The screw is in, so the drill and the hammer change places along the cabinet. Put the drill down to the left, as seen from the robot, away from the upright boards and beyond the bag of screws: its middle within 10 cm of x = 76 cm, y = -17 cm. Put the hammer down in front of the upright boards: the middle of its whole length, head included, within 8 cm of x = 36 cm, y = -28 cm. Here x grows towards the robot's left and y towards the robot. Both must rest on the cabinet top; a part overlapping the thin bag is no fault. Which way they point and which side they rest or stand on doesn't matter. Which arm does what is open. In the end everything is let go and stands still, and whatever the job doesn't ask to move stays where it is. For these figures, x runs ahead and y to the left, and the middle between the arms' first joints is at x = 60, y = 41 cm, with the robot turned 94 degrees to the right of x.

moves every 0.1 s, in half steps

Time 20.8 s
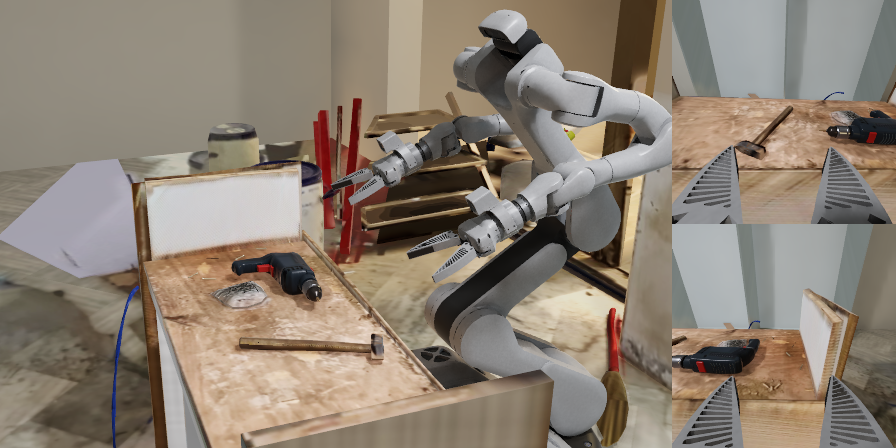C519 R502661771414538467464499593119e659609808 L546665652413540470467498594119e699606703

R492502483502490496500 L492502495500502498460
R484504466503482490500 L485504492500502498460
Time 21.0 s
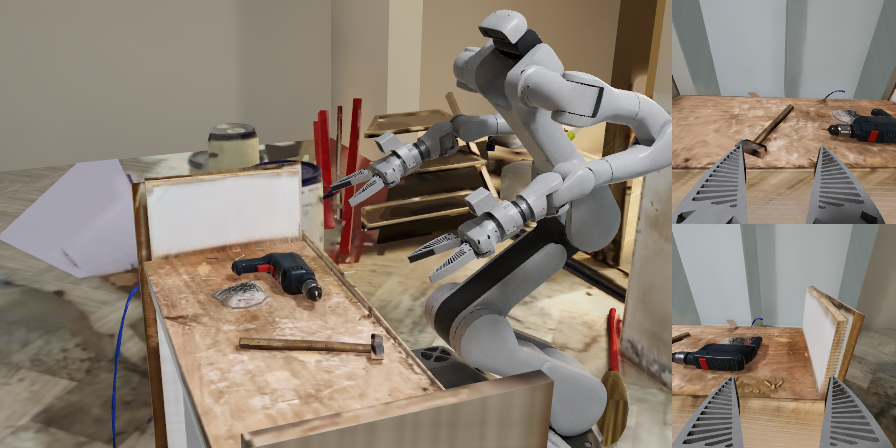C519 R501662769416541464460499592119e656613810 L546665651414541470467498594087e698608702

R475500451505474489500 L477502491502504498460
R470498444507470489500 L475502489502506496475
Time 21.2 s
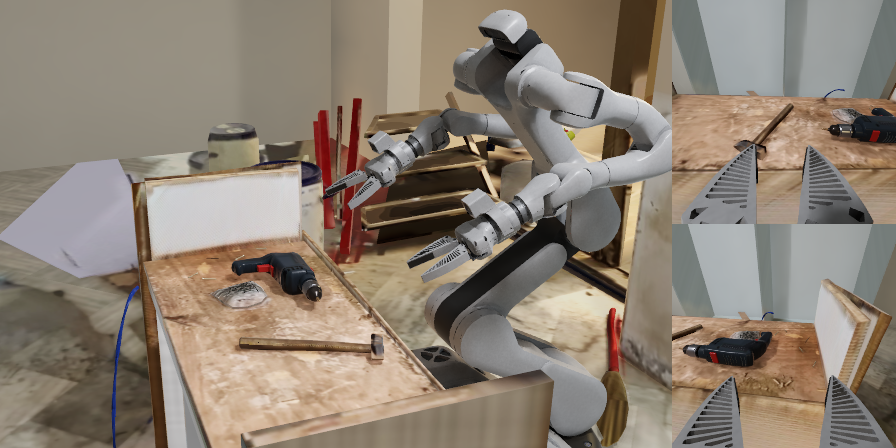C519 R499663764423546457451500587119e648623814 L544666650414542472468498595059e697612700

R468496442510466487500 L467502488500508496485
R466494444510466487500 L463504488500508496500
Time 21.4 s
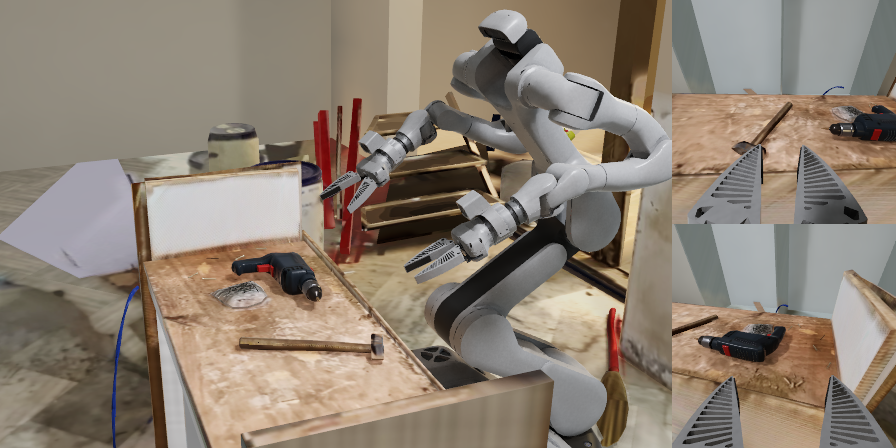C519 R497664758432553449441501580119e633637818 L541667648414544474470498595050e694617697

R464490446511466491500 L458506483503508494500
R465492450511466491500e297560554 L452506481503510494500
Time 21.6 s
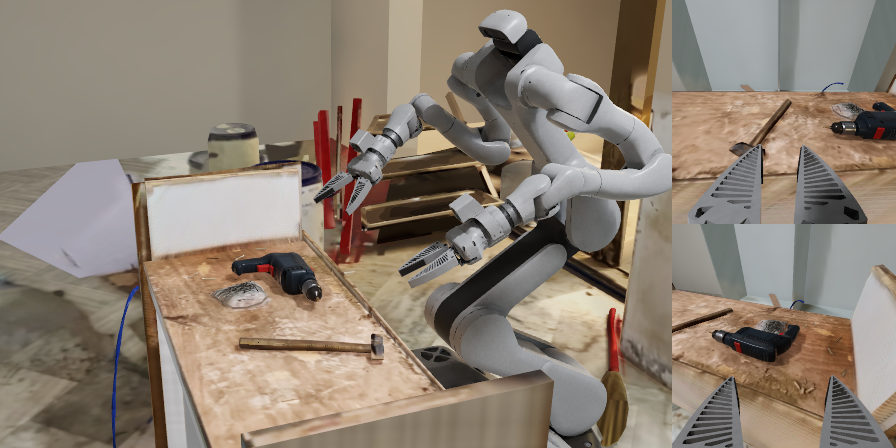C519 R496664754439556445433501575119e618645821 L538669647415547476472498596050e691622694

R465496456513466491500e299526556 L446504478501512494500
R462498462517466494500 L444508476501514492500
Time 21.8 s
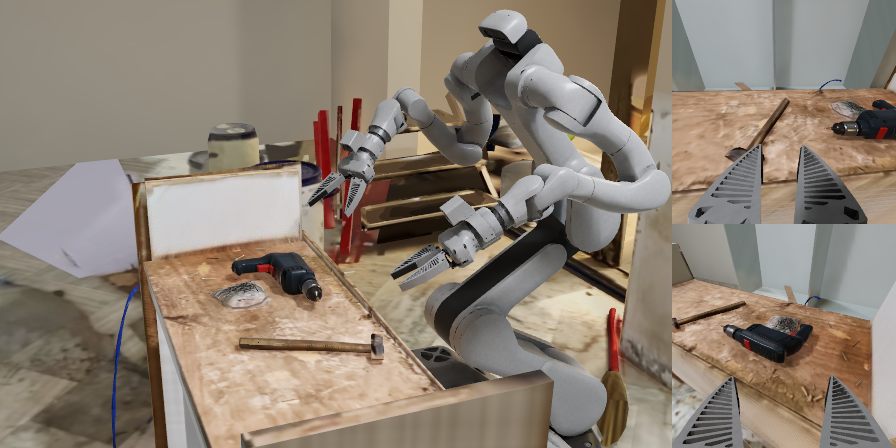C519 R493665747451562438422502563119e594647829 L533670644415550481477498597050e684632686

R466498460517466494500 L442510475501514490500
R466502466519468494500e332428566 L443510473501514490500
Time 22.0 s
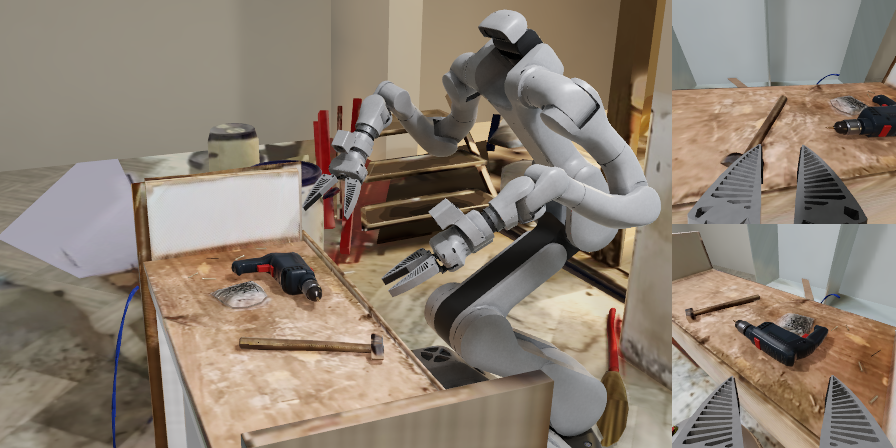C519 R492666742462567436415502553119e577642836 L527672642417553485482498598050e676638676

R463504470521468494500e346416549 L443508471499514490500e421532395
R459500469519468496500 L443510471499514490500e423516393
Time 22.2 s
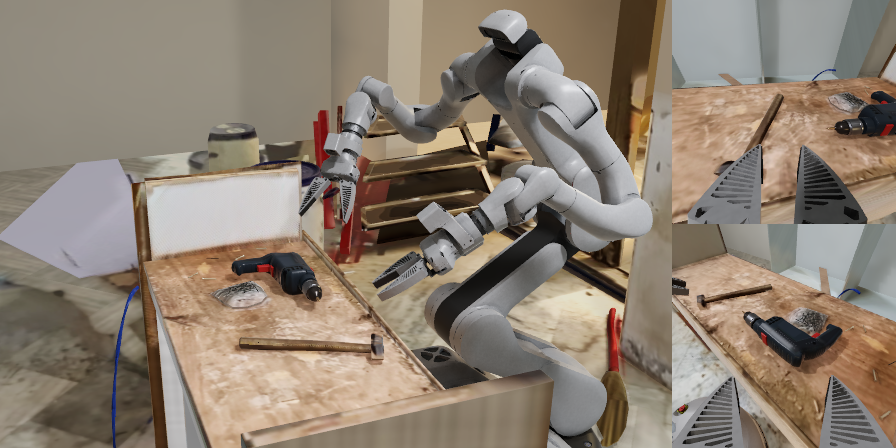C519 R490667739470571437411502545119e565637840 L523673641418556489486498599050e670641669

R457494467518468498500 L445512466497514490500
R456490465518468500500 L447512466497514488500
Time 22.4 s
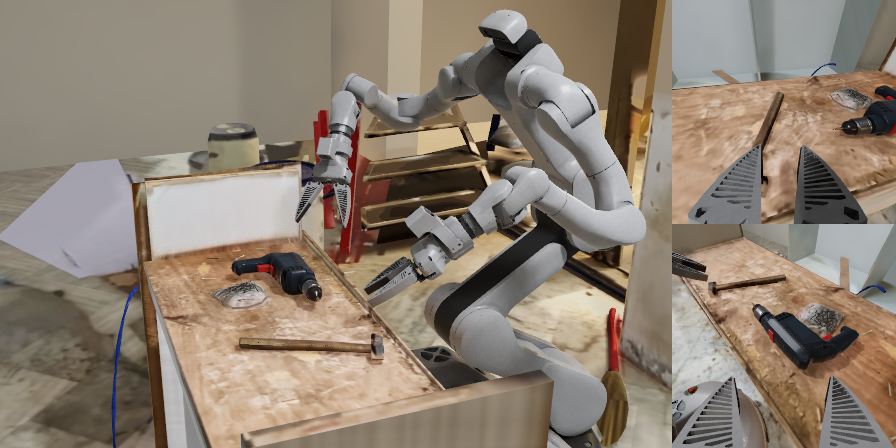C519 R489670734484578439405504530119e549626841 L517676636420560494491499600050e661641657

R450482464518468502500e383400489 L447512470499514488500
R438474465515470506500e391418468 L447512470499514490500
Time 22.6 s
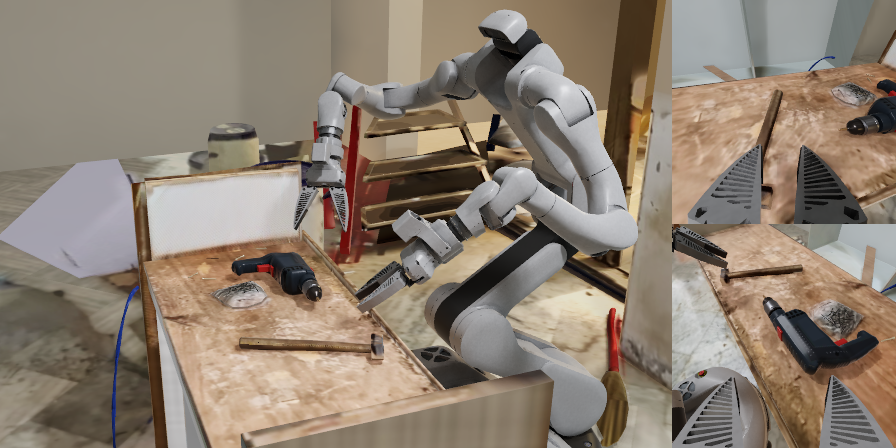C519 R488673730493582443402505518119e539619839 L512678634423564498496499600050e653640649

R434470460515468508500 L451514470499512490500
R439468451515466508500 L453514471497512490500
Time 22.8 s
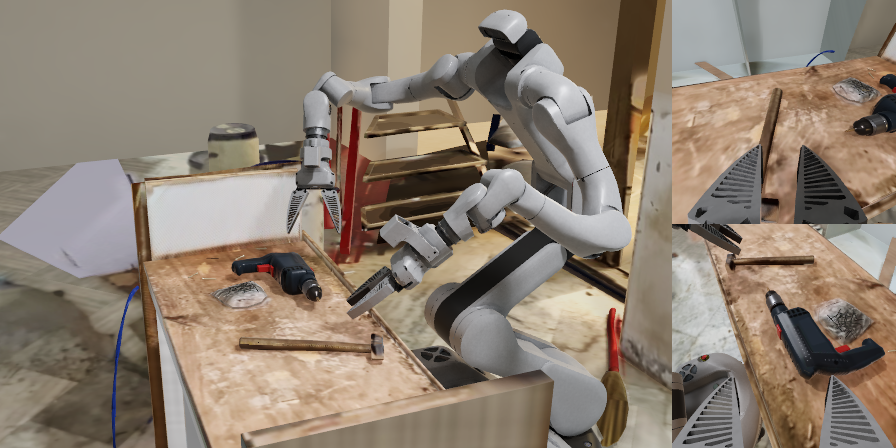C519 R484674728500586449400504506119e529614833 L507680631426567501501499600050e647637642

R444466441513466510500 L455510473497510492500e453456434
R451474438511466507500 L459508473499510494500e458454441
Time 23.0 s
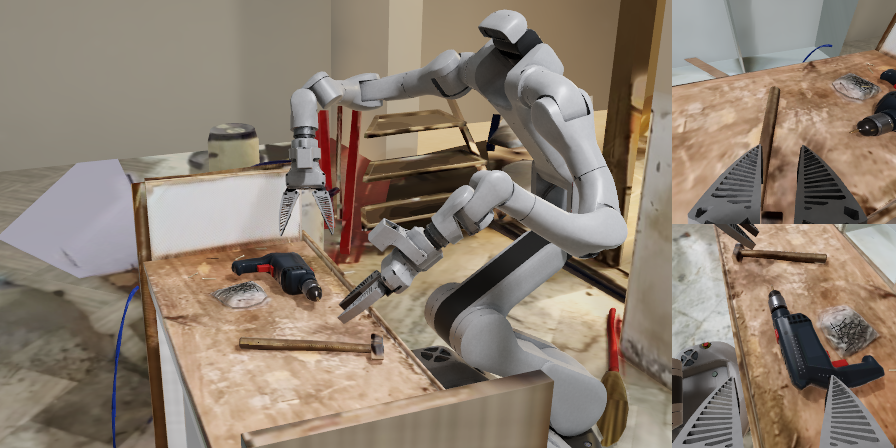C519 R480673723505589454400502494119e522610825 L503682630428569504505499600050e642634636

R460480441511470505500 L467506468496506496500
R467484450509476505500 L474502481
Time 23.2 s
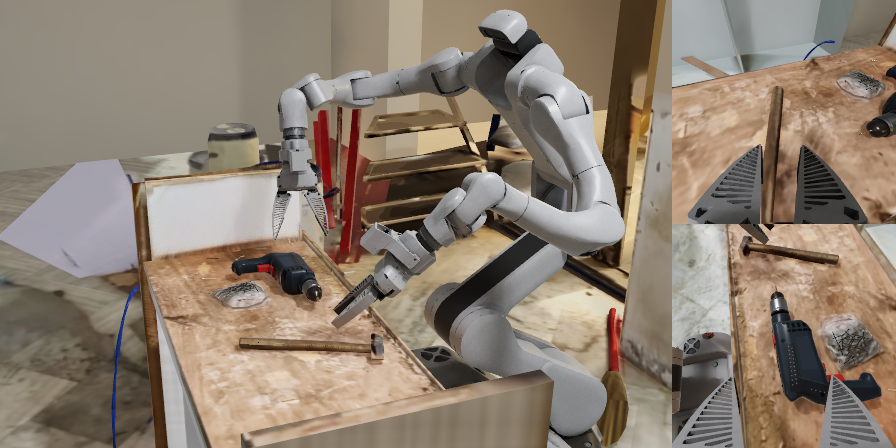C519 R477673718508591459401502484119e516607817 L500683627429570505506499600050e639631632

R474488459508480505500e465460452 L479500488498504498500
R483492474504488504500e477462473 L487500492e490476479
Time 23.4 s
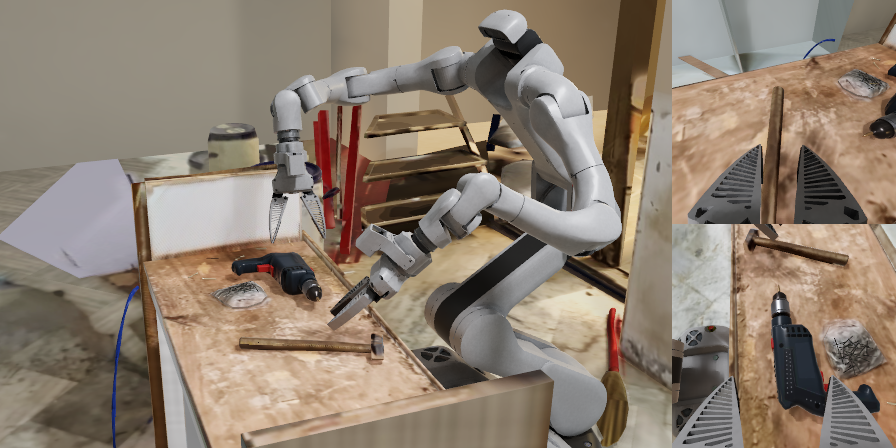C519 R476673715510592462403502478119e513604813 L499683627430571506508499600050e637629630

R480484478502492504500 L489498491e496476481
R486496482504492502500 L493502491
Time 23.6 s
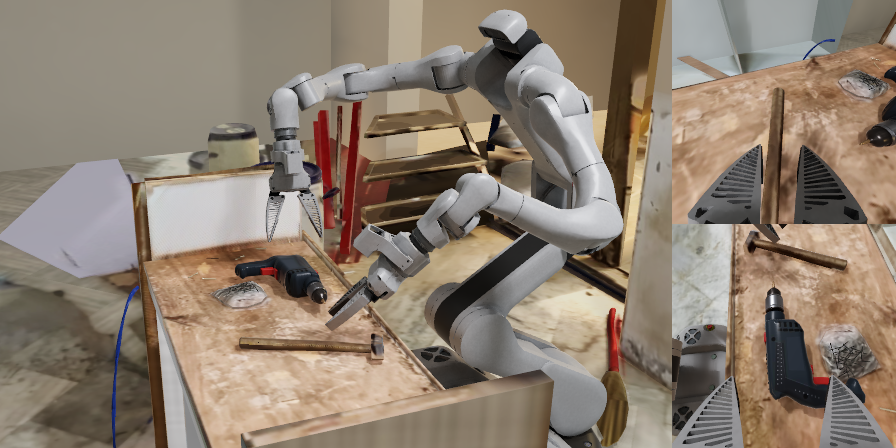C519 R474672713510592463403501475119e512601811 L498683626430571506508500600050e637627629

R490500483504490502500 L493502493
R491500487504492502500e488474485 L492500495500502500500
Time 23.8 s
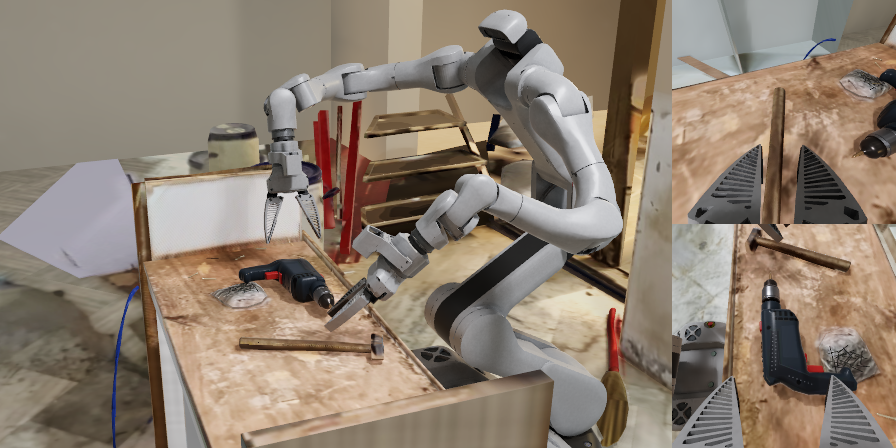C519 R474673712511593465404501472119e510600808 L497684625430571506508500600050e636627628

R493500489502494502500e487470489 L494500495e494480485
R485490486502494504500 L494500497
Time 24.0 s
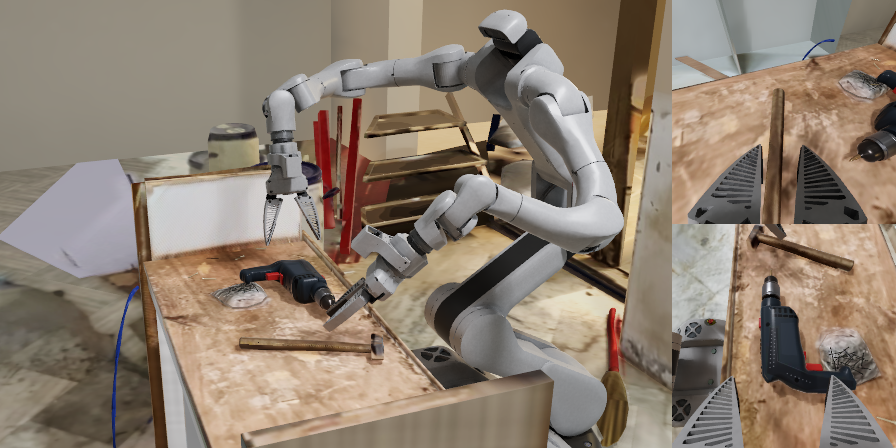C519 R473673711511593466405501470119e509598807 L497684626430571507509499600050e636625627

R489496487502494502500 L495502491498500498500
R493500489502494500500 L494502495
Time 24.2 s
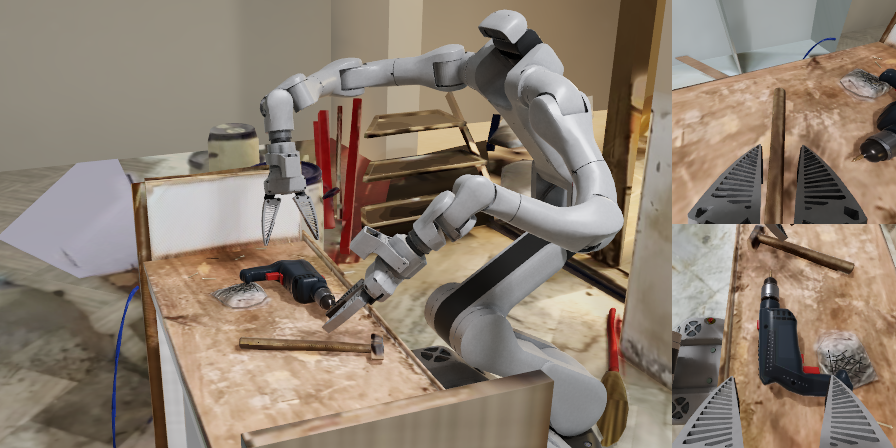C519 R472673710512594467405501468119e509597805 L496684625430572507509500600050e635624626

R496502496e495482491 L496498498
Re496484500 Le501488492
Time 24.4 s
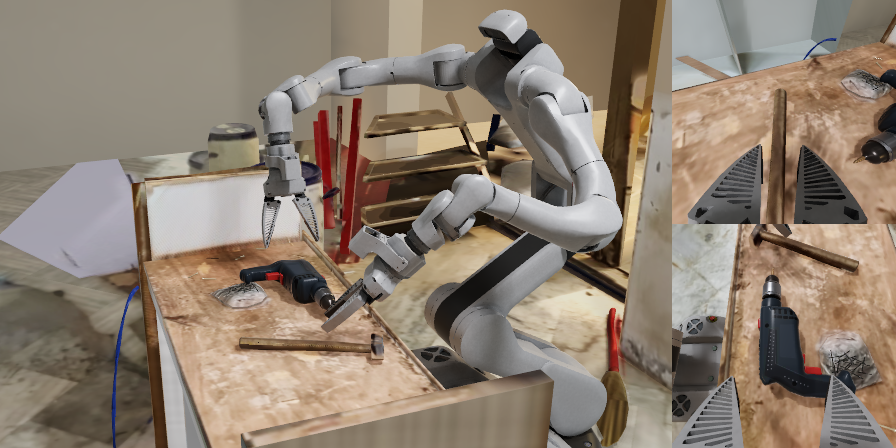C519 R472674710512594468406501467119e508596805 L496684625431572507509499600050e635624626

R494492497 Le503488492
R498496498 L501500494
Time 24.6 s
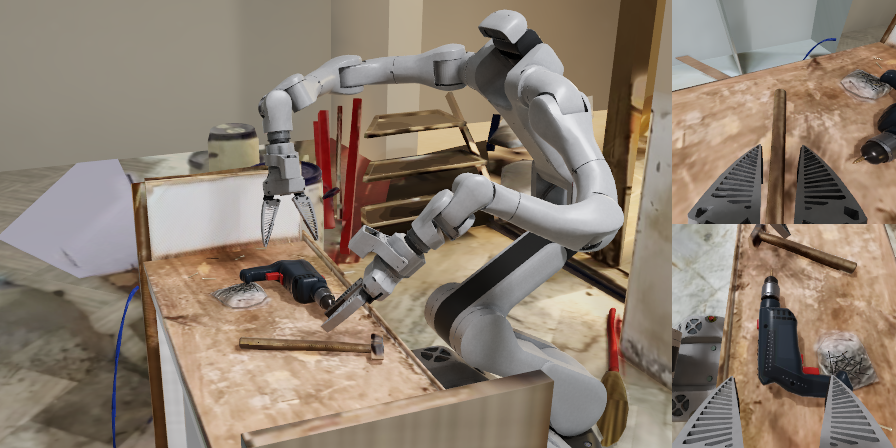C519 R472673709512594468406501467119e508595805 L496684625431572507509500600050e635623625

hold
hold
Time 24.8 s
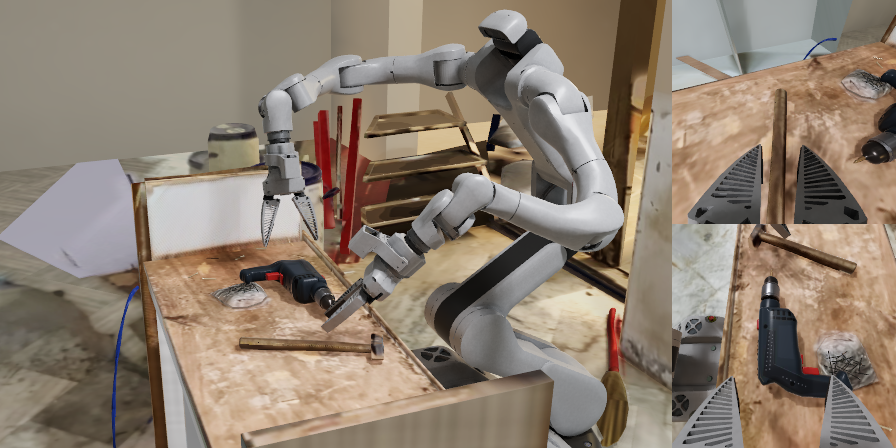C519 R472673709512594468406501467119e508595804 L496684625431572506509500600050e635623625

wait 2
R508502483500498500500 L496514498
R518504464500496500500 L492524495500502500500
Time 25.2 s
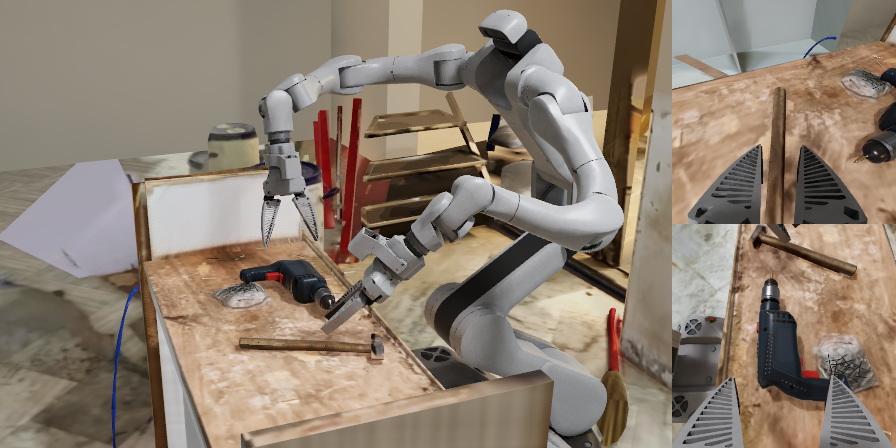C519 R472673708512594468406500467119e508595804 L496685625431572507509499600050e635623625

R530512449500494500500 L491528491
R535518442 L489528493
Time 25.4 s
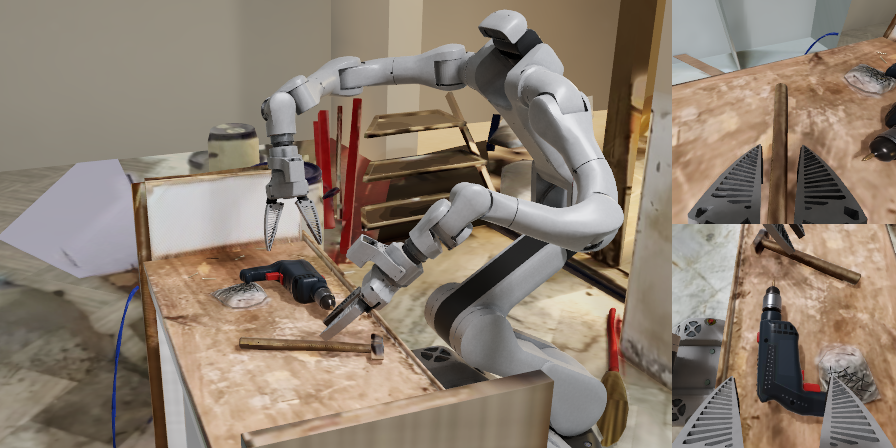C519 R475674701512594468407500464119e507595799 L495689624431572507510500600050e634622625

R527516461502496498500e495494469 L490516497e495488491
R517530476e498498482 L490512497e495488491
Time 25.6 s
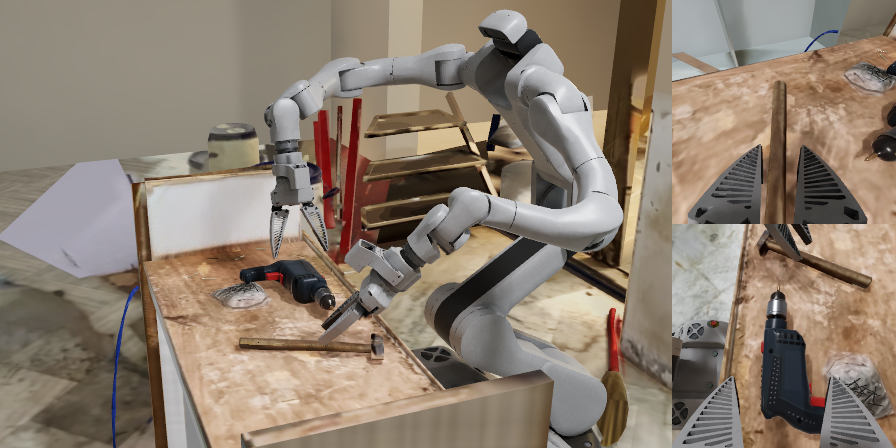C519 R478677698513594469407501464119e507596796 L494691624431572508510499599050e634622624

R502534480 L491514491498502500500
R510538483 L491514495
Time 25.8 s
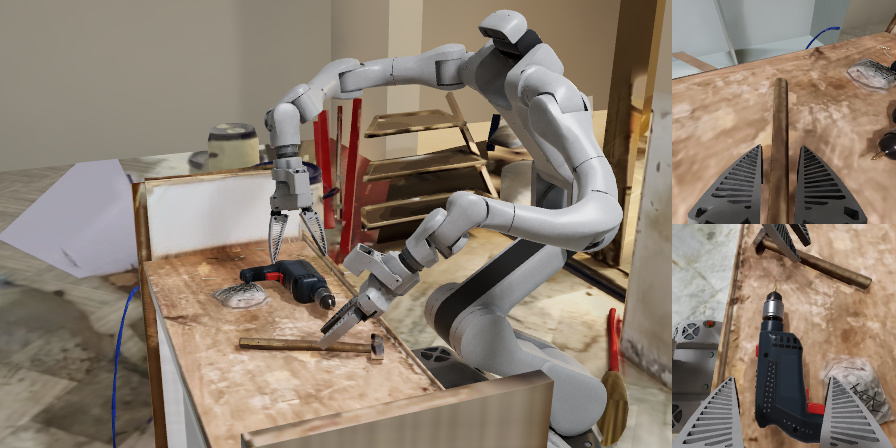C519 R478678696513594468407500463119e507596794 L494693624431572508511499599050e633621624

R513536487 L491508495
R509532491 L492508499
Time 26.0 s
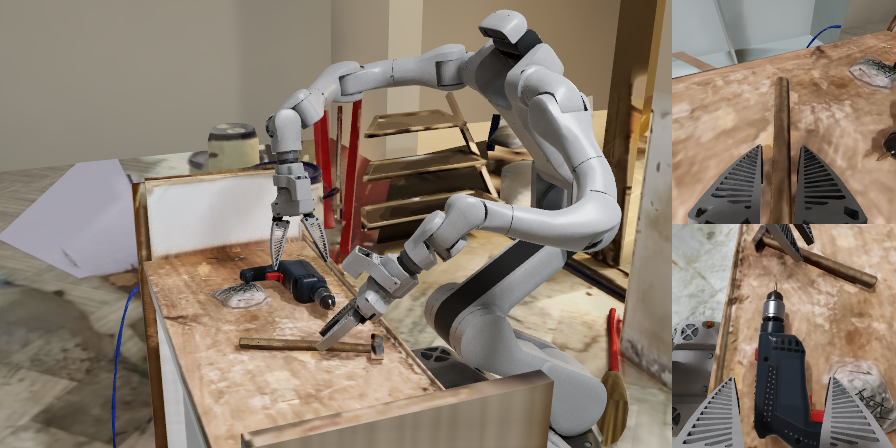C519 R479682694513594468407500463119e508598793 L493695623431572508511500599050e632621624

R506528497 L492506501
R504524498 L492504501
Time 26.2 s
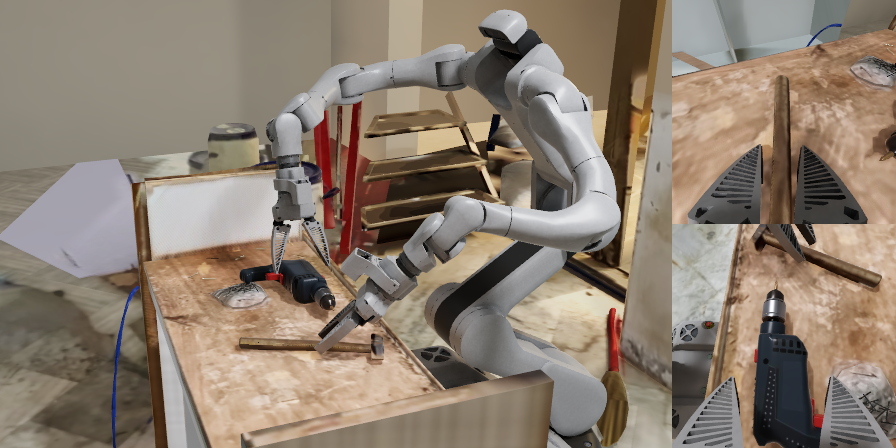C519 R479684694513594468407501463119e508599792 L492696623431572508511500599050e632621624

R502520500 L494502499
R502518500 L496502502
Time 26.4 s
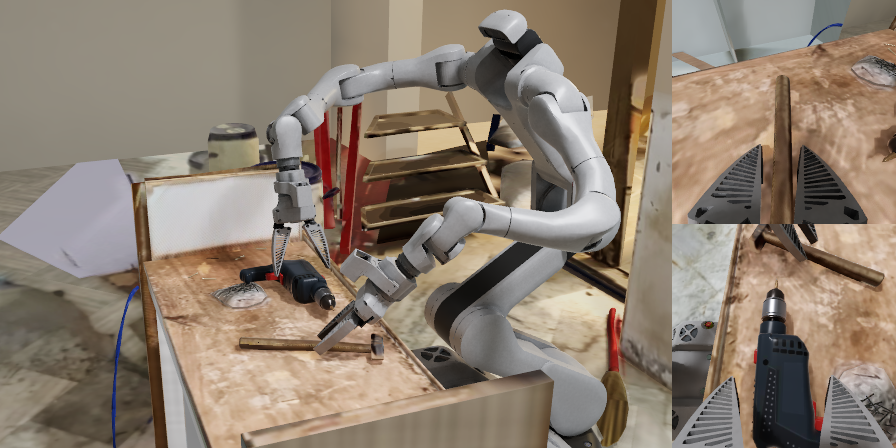C519 R480686693513594468407501463119e508600792 L492696623431572507511500599050e632622624

R502516500 L496504504
R500516500 L496504502
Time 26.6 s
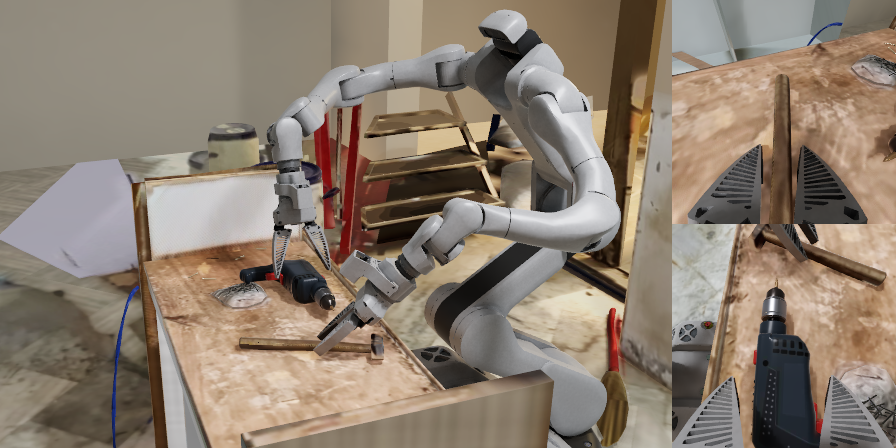C519 R480687693514594468407501463119e508600792 L492697623431572508511500599050e631622624

R500516500 L494502501
R500514502 L496500502
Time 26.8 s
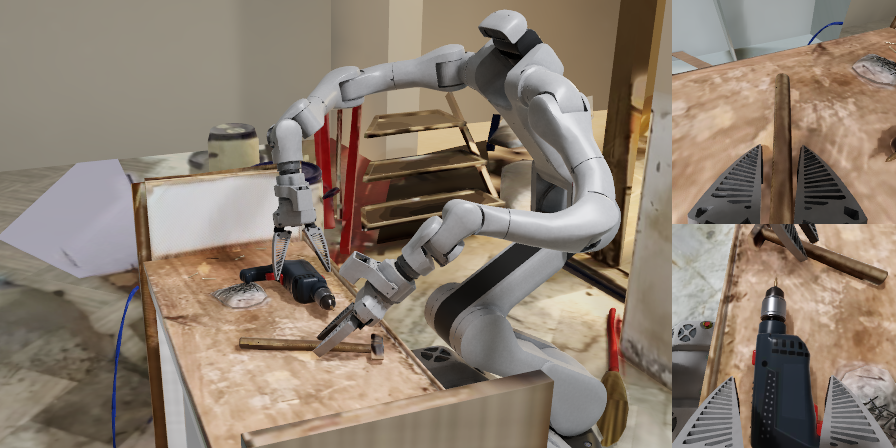C519 R480688693514594468407501463119e508601791 L492697623431572508511500599050e631622624

R500510502 L496498502
R500506502
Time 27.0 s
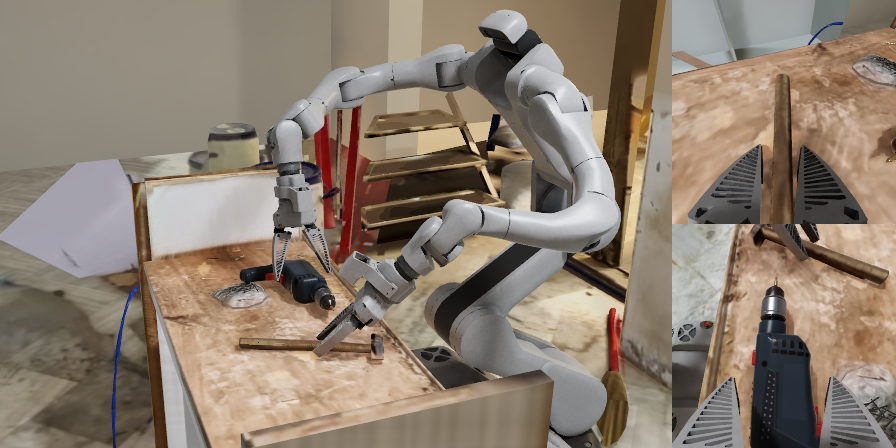C519 R480688693514594468407501463119e508601791 L491697623431572508511500599050e631622624

R500506504
R500506504
R500506504
R500506504
R500506504
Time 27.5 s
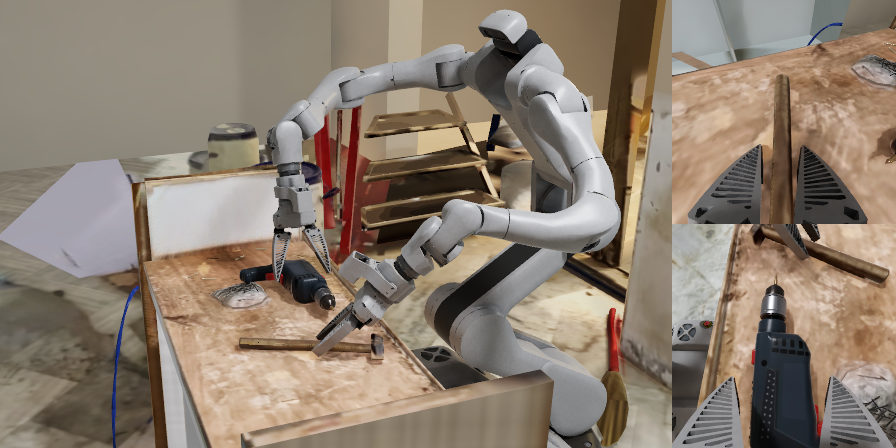C519 R480689693513594468407501463119e508601791 L491697623431572508511500599050e631622624

hold
hold
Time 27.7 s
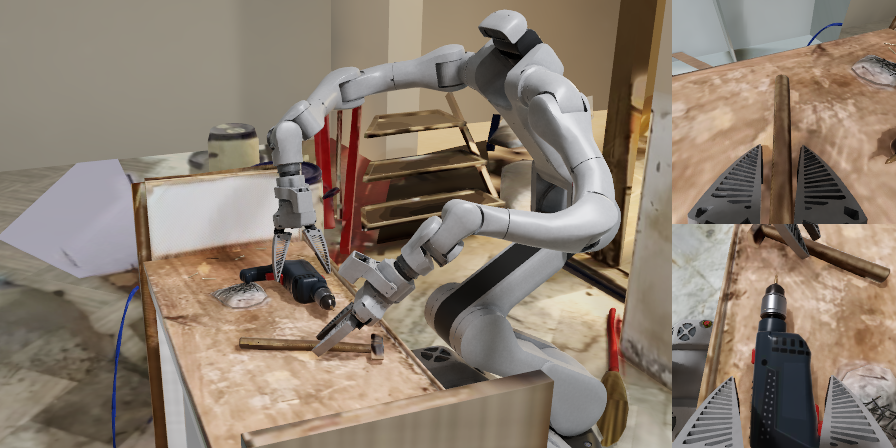C519 R480689693513594469407501463119e509601792 L491697623431572508511500599050e631622624

R500500500500500502460 L500500500500500502460
R500500500500500502460 L500500500500500500460
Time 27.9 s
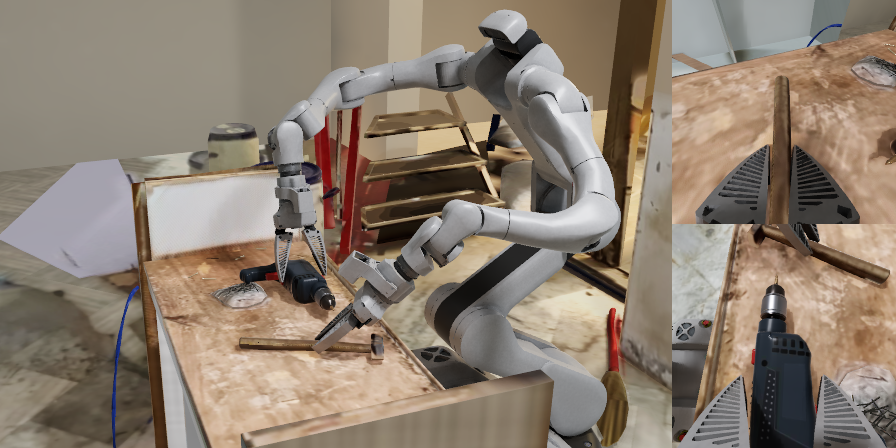C519 R480689693513594468407500463090e509601792 L491697623431572508511500599028e631622624

R500500502500500500460 L502502500500500500471
R502500502500502498460 L502500498500500500474
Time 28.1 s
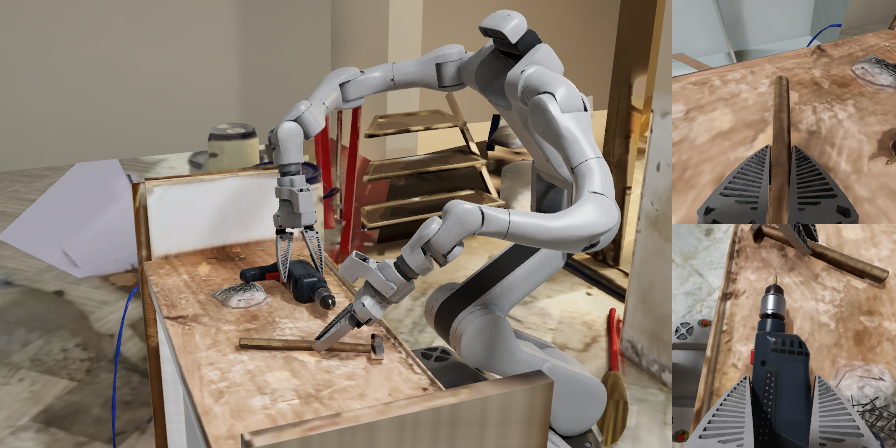C519 R480689693512594468407500463083e509601792 L491697623431572508511500599026e631622624

R502500502500502498460 L502502500500500500474
R502500502500500498460 L502502500500500500474
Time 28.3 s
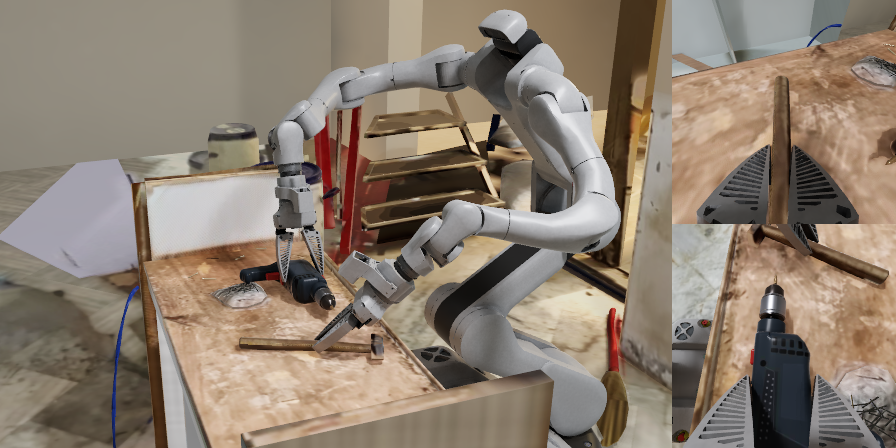C519 R480689693512594468407500463083e509601792 L491697623431572508511500599026e631622624

R502490502 L502492500
R502480502 L502482500
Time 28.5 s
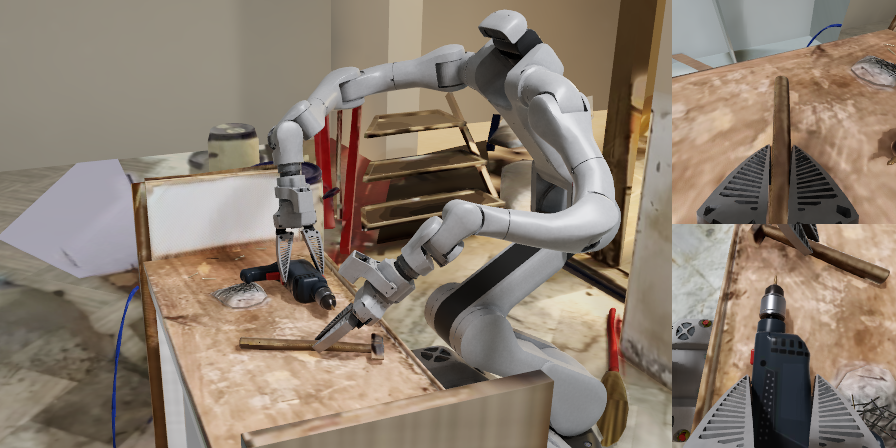C519 R480689694513594469407501463083e508601792 L491696624431572508511500599026e631622624

R500462500 L502464500
R499444494 L500450498
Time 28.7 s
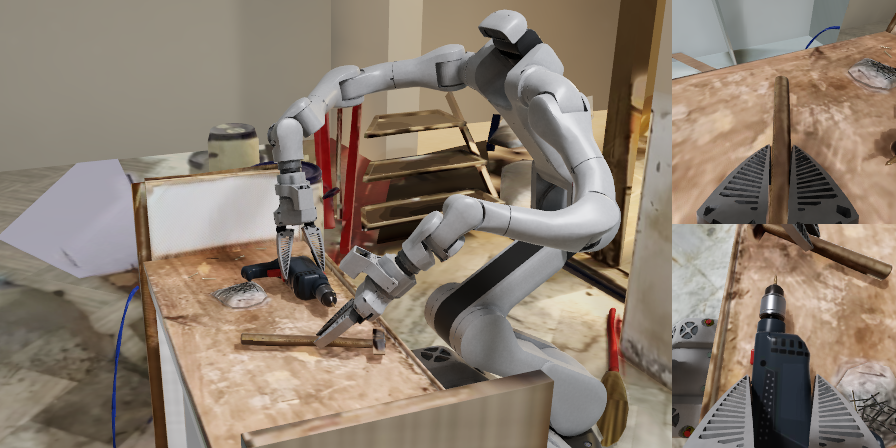C519 R480686695513594470407501463083e508600792 L492693624431572508511499599026e631621624

R497434492 L496442496
R495430489 L496440496
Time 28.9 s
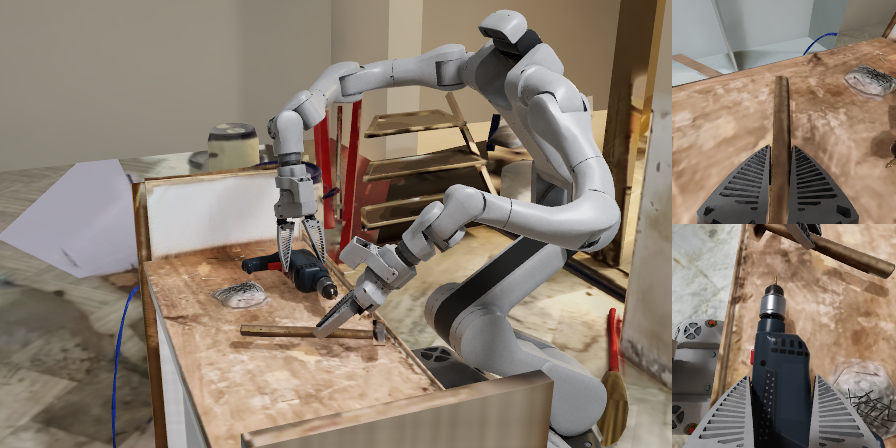C519 R481683695514594470407502463083e507598792 L492689624431572509511499599026e631620623

R493450489 L496460496
R497470490 L498484496
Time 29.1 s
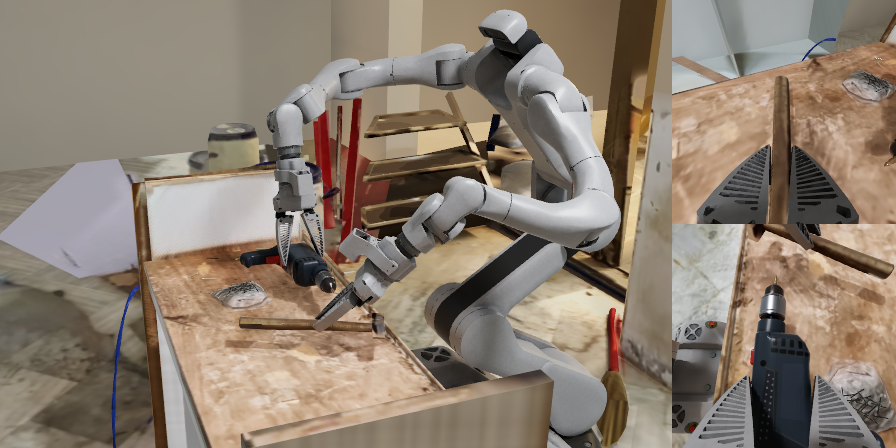C519 R480679694513594470407501463083e507596792 L491685624431572508511499599026e631619623

R499482492 L500494496
R499484490 L498494496
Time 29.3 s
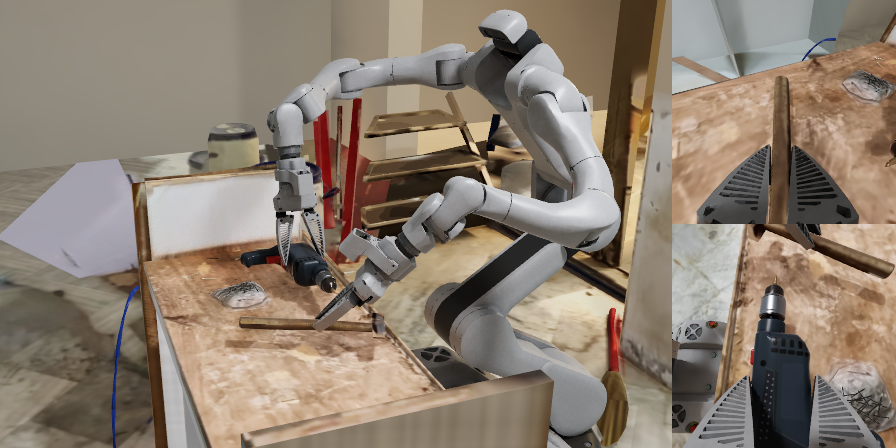C519 R480678695513594470407501463083e507596792 L491685624431572508511500599026e631619623

R499484490 L500496496
R499484490 L500496496
R497484490 L498496496
R497484492 L498496496
R503482472 L503478488
R509482453 L506462483
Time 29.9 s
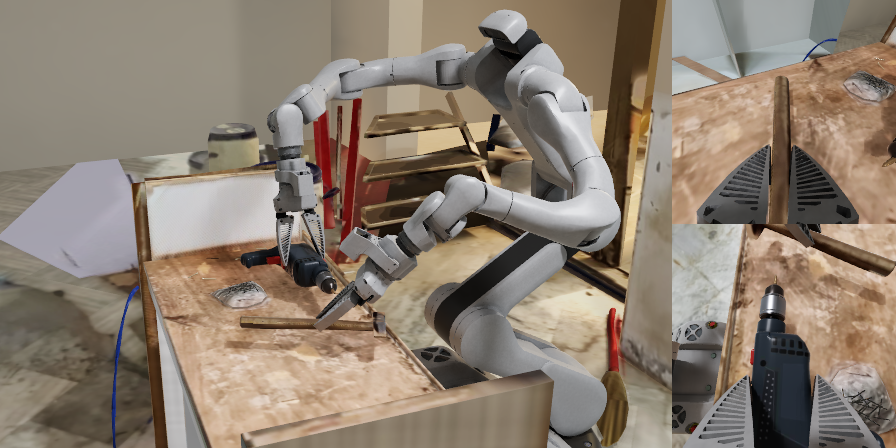C519 R480679694513594470407501463083e507596792 L492684623431572508511499599026e631619622

R516482431 L506452479
R517482421 L508448479
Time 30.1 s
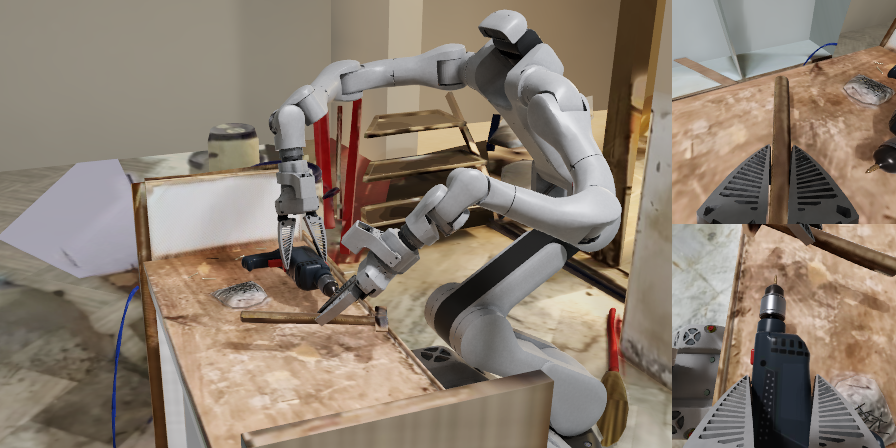C519 R482678687513594470407501463083e507596785 L493678620431572508511500599026e632616621

R515482435 L506458483e506462483
R517482436 L504464486e506458483
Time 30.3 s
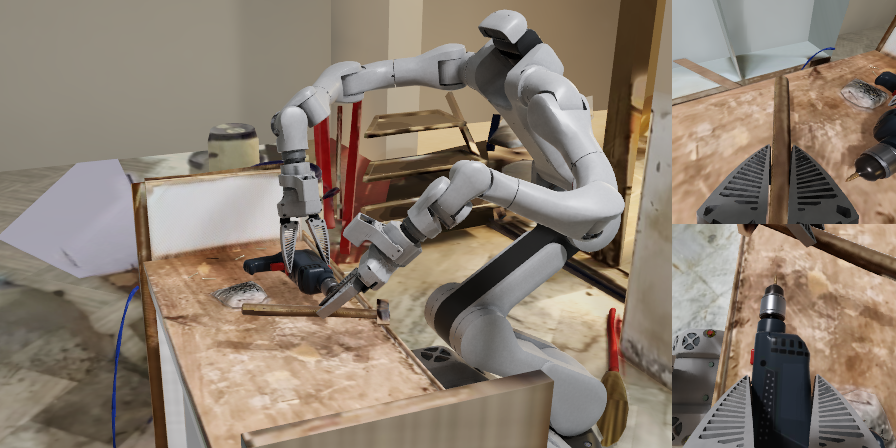C519 R484678681513594470407501463083e508596780 L494675620431572509512499599026e632613620

R518484426 L505462474
R521482416 L505456472
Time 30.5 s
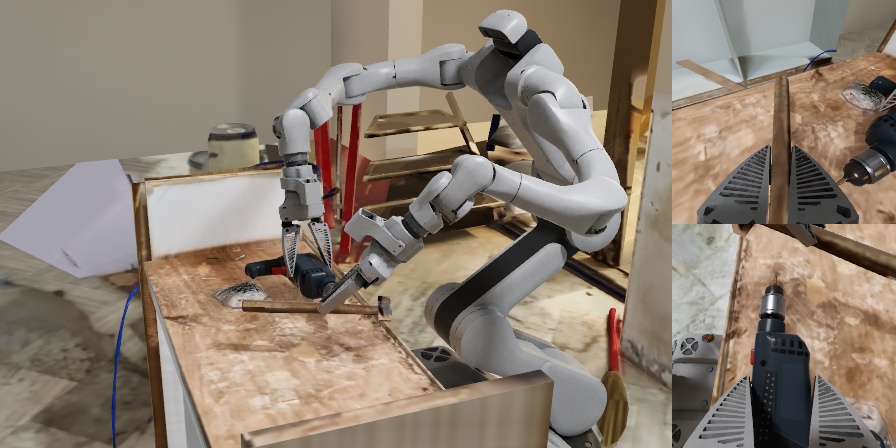C519 R486678674513594470407501463083e509596774 L494671618431572508511500599026e633610619

R514482443 L504472484
R514488445 L503476490e503466490
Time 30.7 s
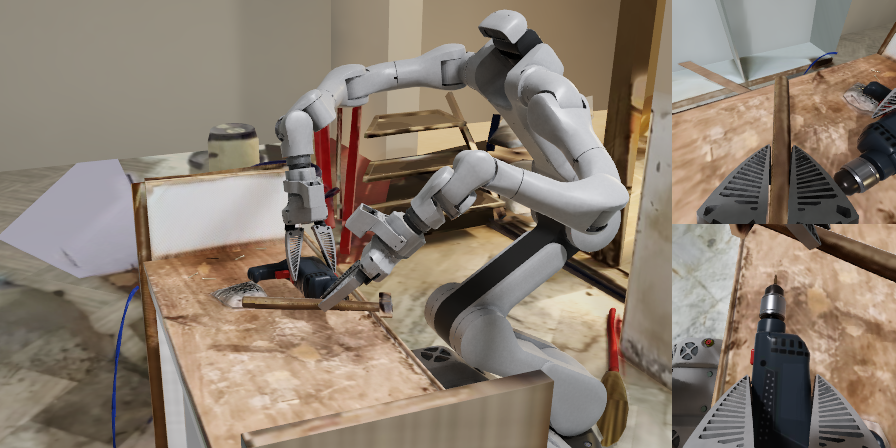C519 R487678670513594470407501463083e511596768 L495669617431572509511499599026e633608618

R514494433 L503472488e505458489
R519496424 L503470476
